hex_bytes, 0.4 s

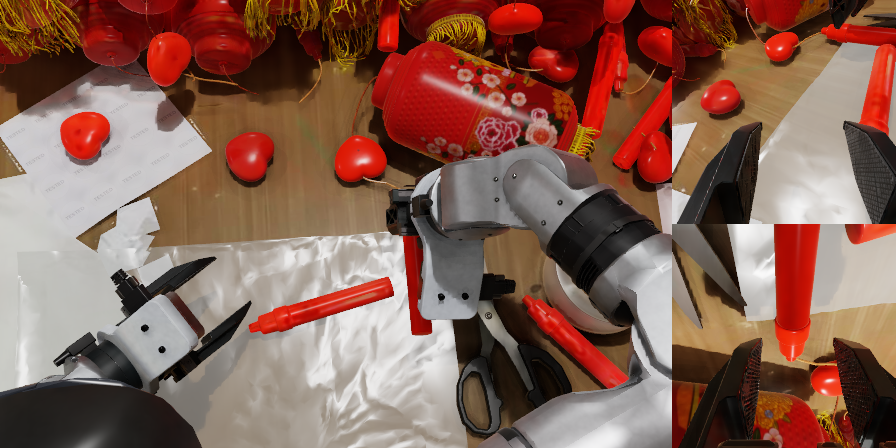R 70 713 241, -19 96 22, -98 -18 -7, 39. L -101 684 171, 66 35 67, 62 26 -74, 45. Camera 751, -1 95 32, 100 1 0

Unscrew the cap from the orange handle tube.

8118199018308117D78208027FA7FE811809813747
